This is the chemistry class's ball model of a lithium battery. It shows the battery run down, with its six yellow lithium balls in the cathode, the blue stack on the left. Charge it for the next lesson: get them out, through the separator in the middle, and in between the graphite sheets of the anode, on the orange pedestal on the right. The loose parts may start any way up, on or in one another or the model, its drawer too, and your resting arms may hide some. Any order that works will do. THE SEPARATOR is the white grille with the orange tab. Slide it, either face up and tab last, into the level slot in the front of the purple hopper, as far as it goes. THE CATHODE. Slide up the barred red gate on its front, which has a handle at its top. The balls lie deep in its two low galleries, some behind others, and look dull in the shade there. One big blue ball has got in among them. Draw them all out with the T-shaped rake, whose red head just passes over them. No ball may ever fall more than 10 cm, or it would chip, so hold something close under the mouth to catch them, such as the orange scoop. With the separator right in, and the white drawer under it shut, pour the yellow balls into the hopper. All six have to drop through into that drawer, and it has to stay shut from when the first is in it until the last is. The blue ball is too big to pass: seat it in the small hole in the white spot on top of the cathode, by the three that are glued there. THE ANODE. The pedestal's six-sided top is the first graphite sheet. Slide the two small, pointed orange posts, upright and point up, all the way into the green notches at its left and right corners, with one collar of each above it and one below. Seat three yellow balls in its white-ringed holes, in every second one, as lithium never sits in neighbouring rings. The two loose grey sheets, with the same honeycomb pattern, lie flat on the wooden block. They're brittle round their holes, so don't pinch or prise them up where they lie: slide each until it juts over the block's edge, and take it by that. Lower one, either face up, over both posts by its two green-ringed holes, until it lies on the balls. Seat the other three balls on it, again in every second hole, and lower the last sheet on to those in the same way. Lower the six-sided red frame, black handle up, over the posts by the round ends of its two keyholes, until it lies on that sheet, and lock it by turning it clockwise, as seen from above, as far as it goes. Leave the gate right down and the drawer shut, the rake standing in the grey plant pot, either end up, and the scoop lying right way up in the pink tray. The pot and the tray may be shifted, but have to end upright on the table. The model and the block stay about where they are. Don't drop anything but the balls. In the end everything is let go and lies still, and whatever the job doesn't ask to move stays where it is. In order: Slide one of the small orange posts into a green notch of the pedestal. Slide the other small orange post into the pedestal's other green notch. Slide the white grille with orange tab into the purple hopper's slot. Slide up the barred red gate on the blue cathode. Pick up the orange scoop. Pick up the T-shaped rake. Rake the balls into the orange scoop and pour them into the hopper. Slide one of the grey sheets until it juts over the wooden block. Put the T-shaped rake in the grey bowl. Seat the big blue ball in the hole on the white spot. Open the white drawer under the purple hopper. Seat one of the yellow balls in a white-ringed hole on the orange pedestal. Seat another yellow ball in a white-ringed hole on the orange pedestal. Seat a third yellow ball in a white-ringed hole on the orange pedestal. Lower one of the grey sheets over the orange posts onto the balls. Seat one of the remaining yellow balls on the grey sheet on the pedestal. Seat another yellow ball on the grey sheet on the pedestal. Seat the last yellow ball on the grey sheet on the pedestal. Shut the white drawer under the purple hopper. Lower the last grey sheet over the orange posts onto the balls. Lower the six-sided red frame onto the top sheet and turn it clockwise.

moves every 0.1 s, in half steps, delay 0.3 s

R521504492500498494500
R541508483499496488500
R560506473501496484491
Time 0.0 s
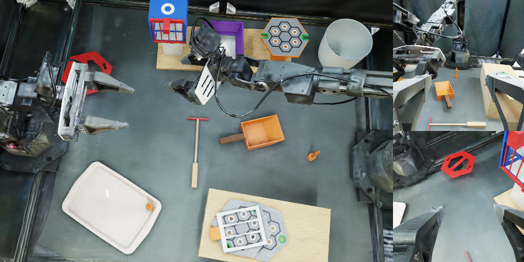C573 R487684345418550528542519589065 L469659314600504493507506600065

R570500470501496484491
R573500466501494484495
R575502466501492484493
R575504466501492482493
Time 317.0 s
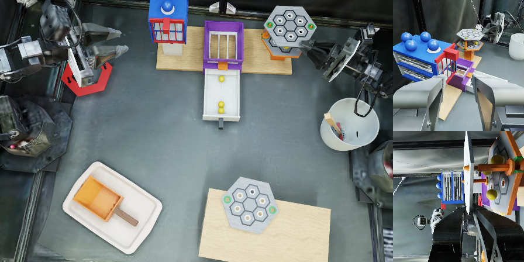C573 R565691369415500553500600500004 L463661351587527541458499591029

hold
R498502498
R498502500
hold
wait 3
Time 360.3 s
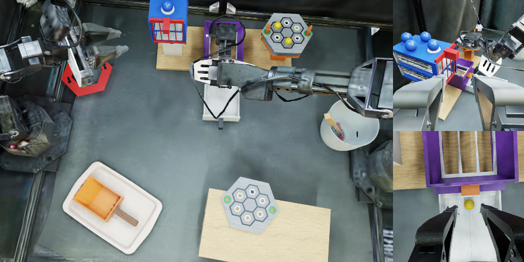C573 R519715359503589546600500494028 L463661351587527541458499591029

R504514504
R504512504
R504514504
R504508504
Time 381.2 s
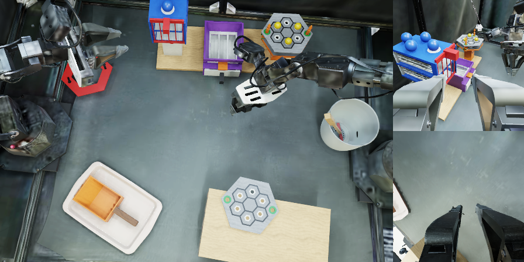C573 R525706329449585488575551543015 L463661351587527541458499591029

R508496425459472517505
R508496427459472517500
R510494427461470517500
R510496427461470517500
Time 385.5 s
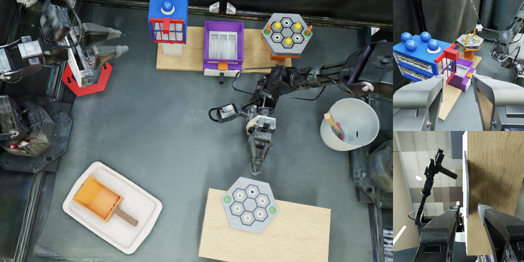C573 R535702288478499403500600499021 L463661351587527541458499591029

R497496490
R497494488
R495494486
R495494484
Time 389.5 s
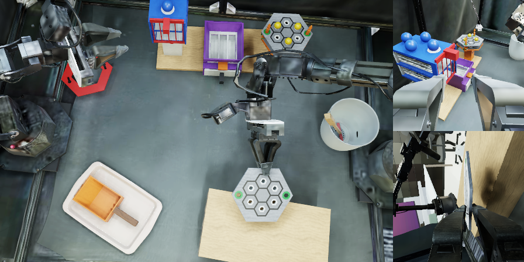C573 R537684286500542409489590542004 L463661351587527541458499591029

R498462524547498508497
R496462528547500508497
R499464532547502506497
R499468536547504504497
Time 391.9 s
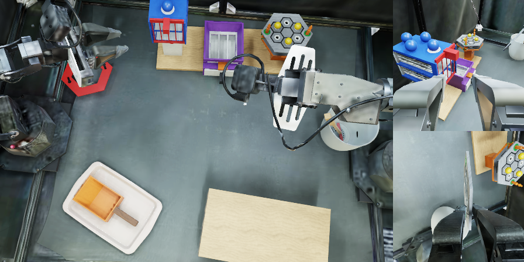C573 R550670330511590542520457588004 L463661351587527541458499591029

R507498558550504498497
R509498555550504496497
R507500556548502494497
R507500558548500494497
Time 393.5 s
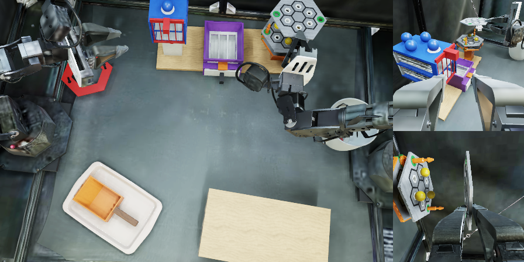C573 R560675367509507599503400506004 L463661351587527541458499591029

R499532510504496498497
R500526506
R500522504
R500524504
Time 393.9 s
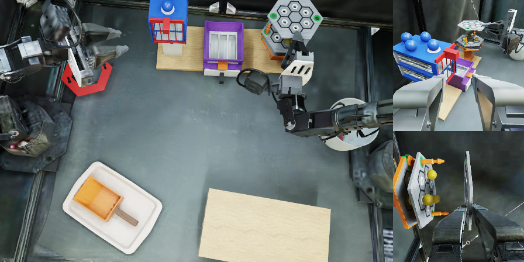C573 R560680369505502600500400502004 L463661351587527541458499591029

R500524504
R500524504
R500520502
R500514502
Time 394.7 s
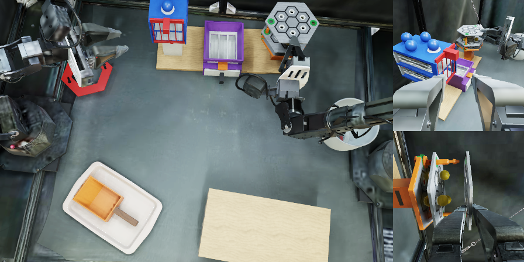C573 R560685369504501600499400502004 L463661351587527541458499591029

R500504502
R500506502
hold
hold
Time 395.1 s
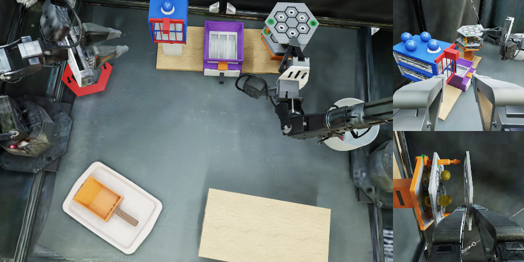C573 R560686369504501600499400501004 L463661351587527541458499591029

hold
hold
R500506500
R500512500
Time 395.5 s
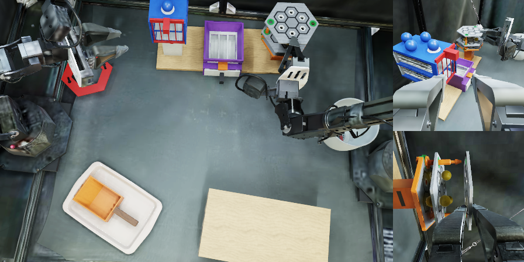C573 R560686370504501600499400501004 L463661351587527541458499591029

R498510498
R500512500
R500514500
R500512500
R500510500
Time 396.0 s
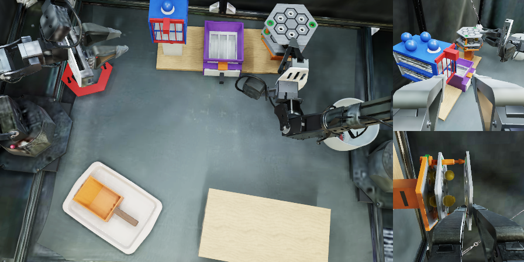C573 R560688370504501600499400501004 L463661351587527541458499591029

R500512500502498500497
R500510500
R500506500
hold
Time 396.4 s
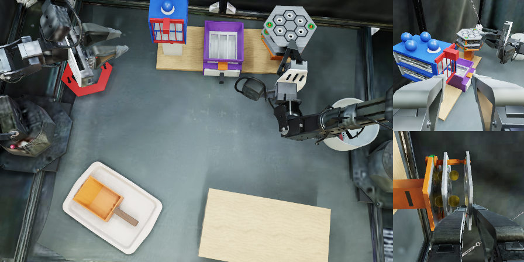C573 R560690370503501600500400501004 L463661351587527541458499591029

hold
hold
hold
hold
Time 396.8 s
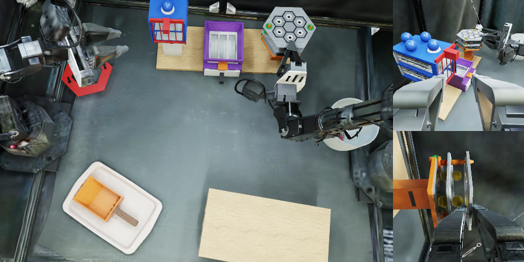C573 R560691370503500600499400500004 L463661351587527541458499591029

R500506500
R500512500498502502497
R500512500
R500506500
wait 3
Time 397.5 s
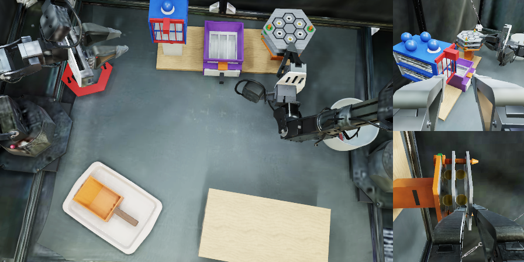C573 R560693370504501600499400501004 L463661351587527541458499591029

hold
hold
hold
hold
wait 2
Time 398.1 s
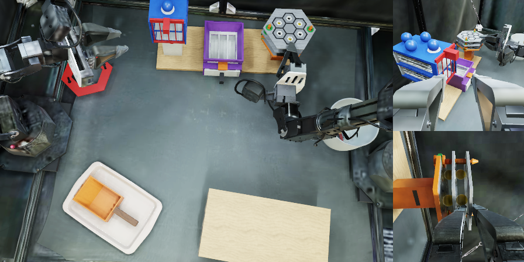C573 R560693370504501600500400501004 L463661351587527541458499591029

hold
hold
R500500500500500500514
R498500500500500500506
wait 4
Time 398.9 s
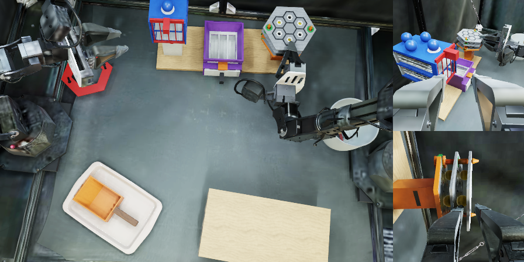C573 R560693370504501600500400501009 L463661351587527541458499591029

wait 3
R499502490
R500502478
R498500470
R497496466
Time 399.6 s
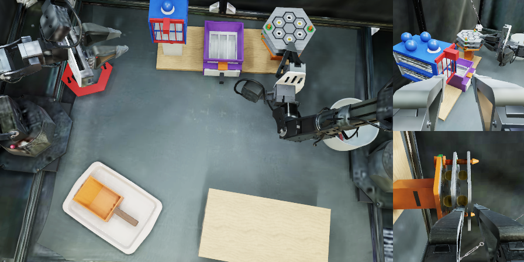C573 R560693370504501600500400501008 L463661351587527541458499591029

R499496464
R501496466
R502494474
R502494480
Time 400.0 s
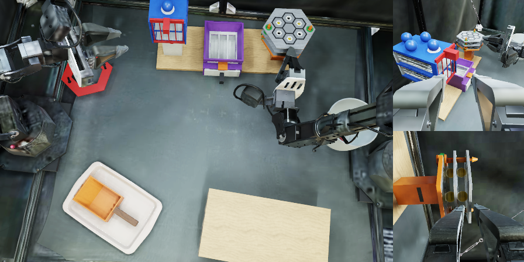C573 R559693365505501600500400501008 L463661351587527541458499591029

R502492480
R504492480
R504492478
R502492480
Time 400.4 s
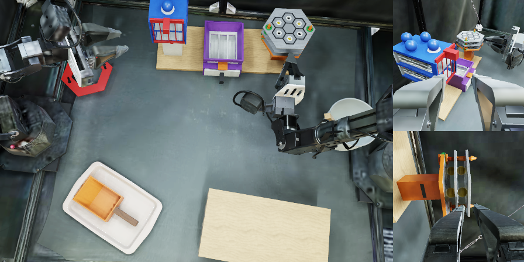C573 R559693362505501600500400501008 L463661351587527541458499591029

R502492480
R503494488
R503494492
R504494496
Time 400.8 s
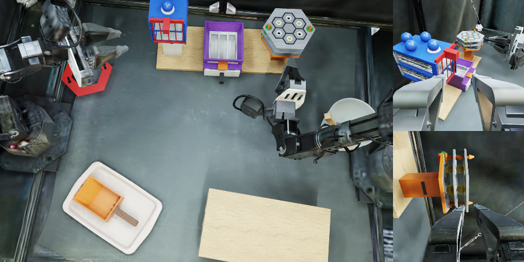C573 R559693359505501600501400501008 L463661351587527541458499591029

R504494496
R504494496
R504494496
R502496496
R502498498
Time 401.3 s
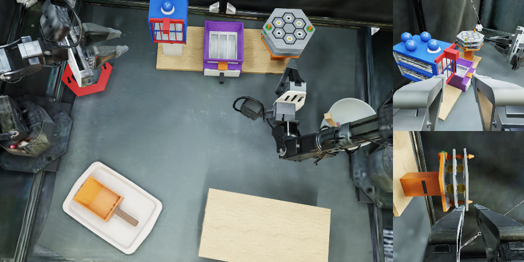C573 R559692358505501600500400501008 L463661351587527541458499591029

hold
hold
hold
hold
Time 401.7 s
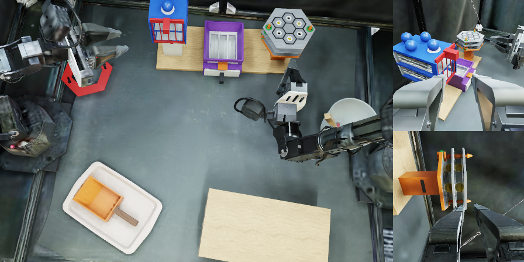C573 R559692358504501600500400501008 L463661351587527541458499591029

R496478498 L493500517490492503500
R492456497 L485502535483482507500
R485436489496498502500 L478498552475474512500
R479426484493496507500 L475492560473472512500
R479444486493494509500 L482492544481480510500
R480462478485488513507 L482494544479480508500
R477474466475480516507 L480494546477478510500
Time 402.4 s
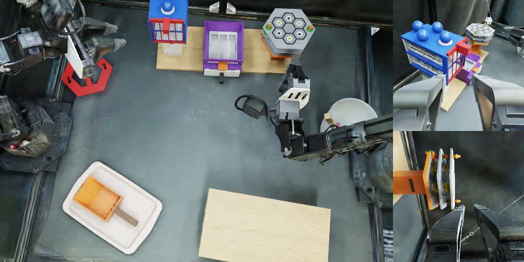C573 R559684356504502600498400502008 L461662357581537546449506586029

R474474456467476519511 L473500556473472512500
R476478452465474519507 L468502555471470512500
R478480452465474517510 L466510547471470512500
R478478452465474517507 L463518539471470512500
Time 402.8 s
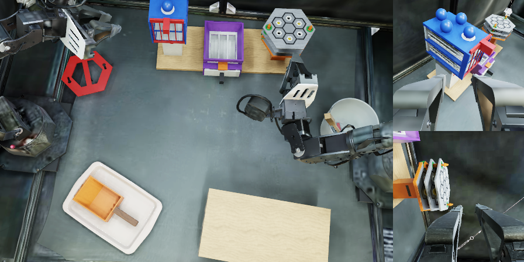C573 R555676351493514599506401515017 L456663366570551550435515575029

R478480452465474517510 L460530527471470512500
R474478450467474519507 L459536519471470512500
R472476448467472519510 L461540509471470514500
R470474450465474519507 L462542501471472514500
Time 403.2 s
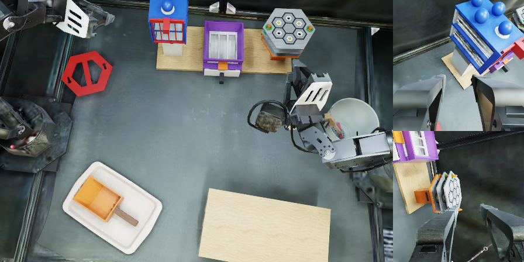C573 R553672342476533591512408536029 L450668372555567550421522558029

R468470448466474521510 L465544495473472514500
R467470447466474521507 L465542493473470514500
R467468445466472521510 L465546489471472516500
R465466445466472521507 L467546487471472516500
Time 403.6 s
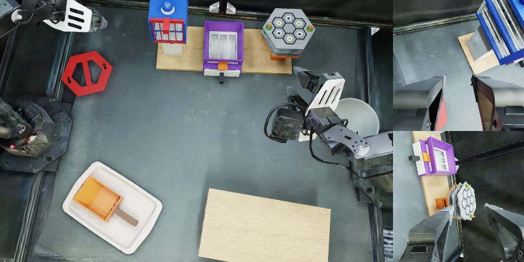C573 R551669335462545581514416553040 L444676372542579545412524541029

R465466445466472521505 L467546487471472514500
R467466447466474521500 L467546489473472514500
R468464448466476521500 L463546489471470514500
R468462450466476521500 L463550487471470514500
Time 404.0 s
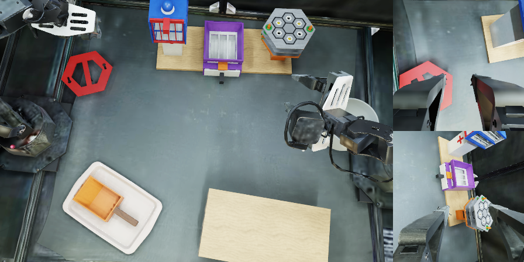C573 R548664326445555563512431571051 L439685369527590535404521520029

R466460449464476521500 L463554485469470515500
R465458447464476523500 L462554483469470517500
R466460451466476521500 L460556481467470517500
R468460452466478521500 L460556479467470517500
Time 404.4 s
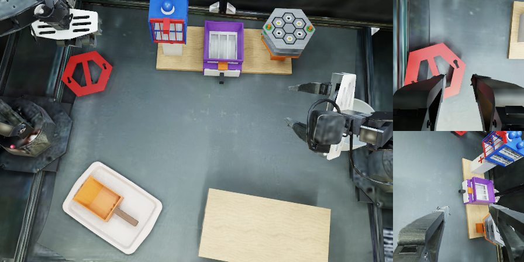C573 R545659315429560538504449586052 L433694367513597520401514498029

R474470472477488516500 L468556483475476512500
R479478486487496511500 L477552486483484507500
R482484496497498506500 L483544491490490505500
R484486499 L487532493492492503500
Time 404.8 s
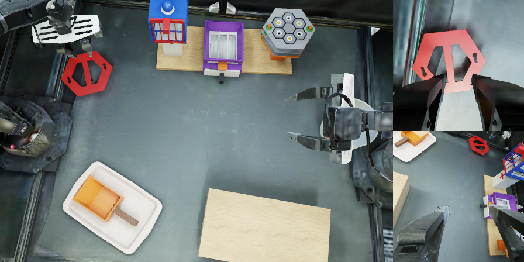C573 R542656308421558520497464593052 L428703364503600505402504481029

R484486501 L490528495496494502500
R484486499 L492524495
R486490499 L492522495
R490494503 L494518495
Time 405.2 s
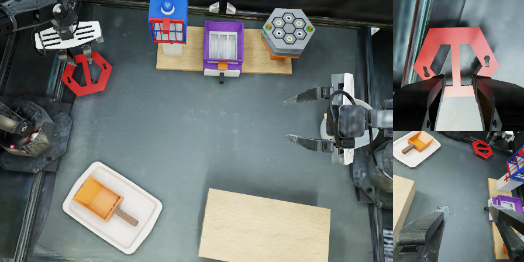C573 R542655307420557517497467594052 L426709363500600499403500476029

R496498500 L494518497
L494518497
L494516495
L492510495
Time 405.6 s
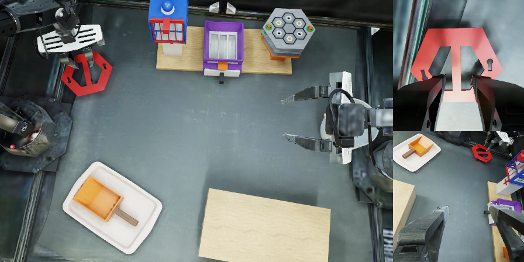C573 R540653307419556517497467594052 L426713363500600499403500475029

L492504497
L492504495
L492502495
L492502495
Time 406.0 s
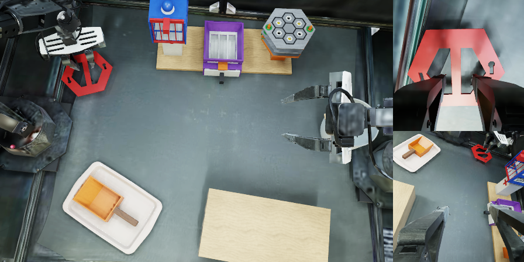C573 R540653307419556517497467594052 L426715363500600499403500475029

L492502495
L496500498
L496498498
hold
hold
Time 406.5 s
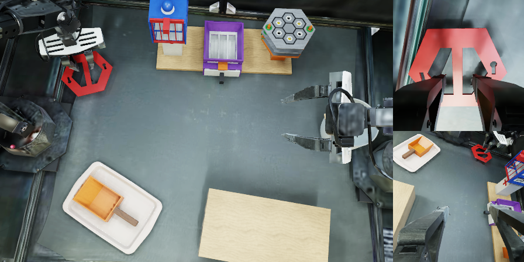C573 R540653307419556517497467594052 L426716363500600499403500475029

hold
hold
hold
hold
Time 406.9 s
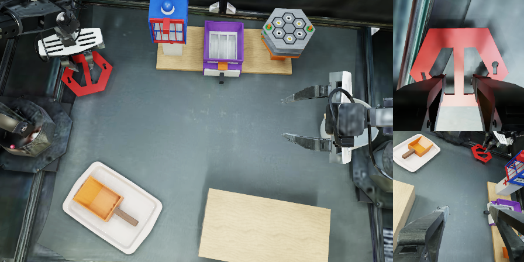C573 R540653307419556517497467594052 L425715363500600499403499475029

L500512502
L498524504
L500528506
L500526502
L500522502
L500522502
L500522500
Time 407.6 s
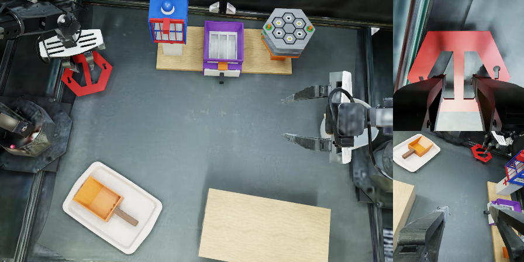C573 R540653307419556517497467594052 L425718363500600499403500474029

L500522500
L500520498
L500512500
L498508500
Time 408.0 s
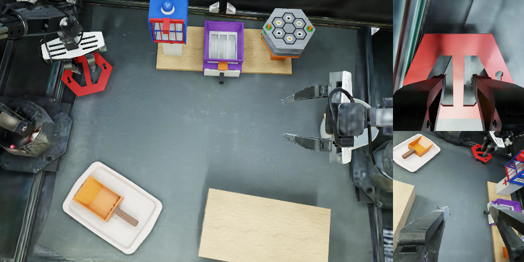C573 R540653307419556517497467594052 L425721364500600499404500474029

L498506498
L498504498
L500504498
L500504498
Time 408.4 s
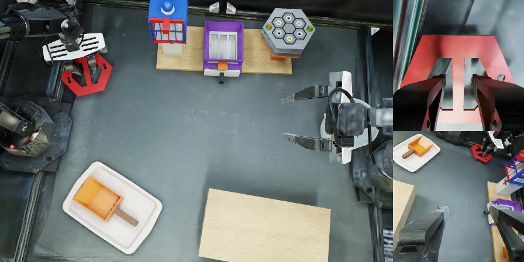C573 R540653307419556517497467594052 L425723364500600499404500474029

L498504498
hold
hold
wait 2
L502502500
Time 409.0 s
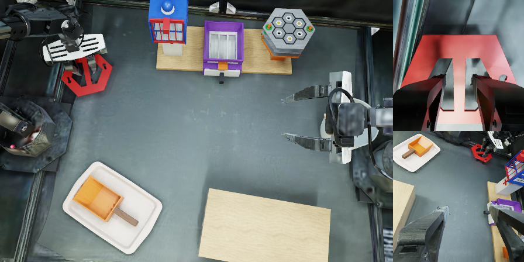C573 R540653307419556517497467594052 L425723364500600499403500474029

L502504500
L502502500500500500477
L500502498500500500477
L500500500500500500488
L500502500500500500494
L500502498500500500494
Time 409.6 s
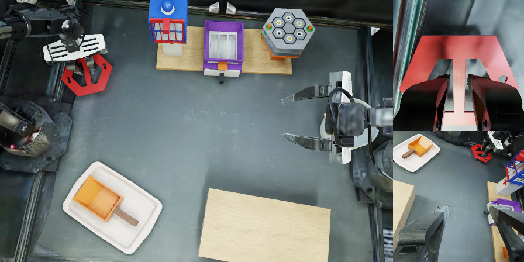C573 R540653307419556517497467594052 L425724364500600499403499474014

L500500500500500500494
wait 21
L500480498
L500458500
L510434497502506498490
L526418500506510496490
L549428488509522491490
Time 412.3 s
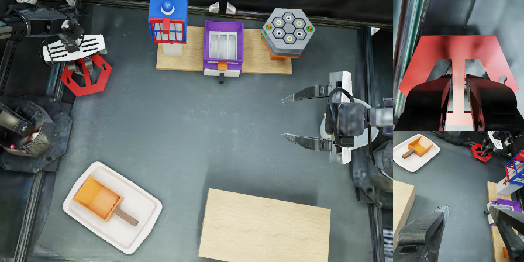C573 R540653307419556517497467594052 L425723363499600498403498474014

L568442478513532489490
L557462483511526489490
L559464481511526489490
L564460479511528487490
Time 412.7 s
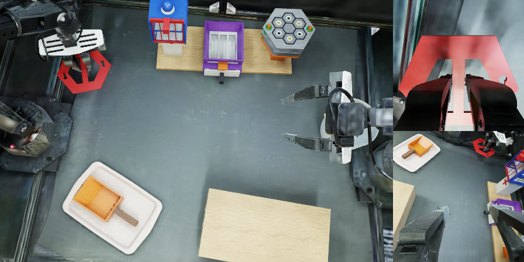C573 R540653307419556517497467594052 L429712360501600500401501485014

L562462479511528487490
L566460476509526487490
L572456474509528487490
L568458476507526487490
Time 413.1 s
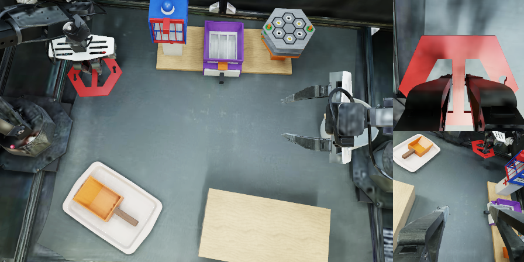C573 R540653307419556517497467594052 L437709356505600504400505499014

L572458472512524479490
L574456474516522471490
L576454472519522462490
L570458472519518460490
